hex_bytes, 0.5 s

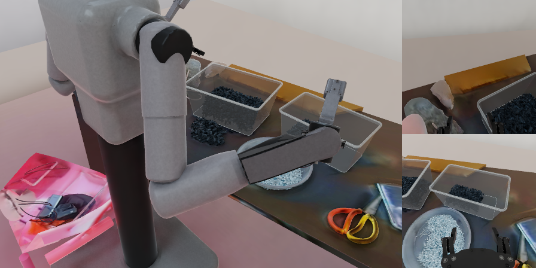R 332 583 748, 34 58 74, 90 3 -43, 70. L -17 565 1285, 69 57 44, 55 -1 -84, 70. Camera 767, 0 61 80, 100 0 0

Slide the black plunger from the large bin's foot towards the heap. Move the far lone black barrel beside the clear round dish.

7DE67286186C7C078E03F6B38726BA66C77897111B
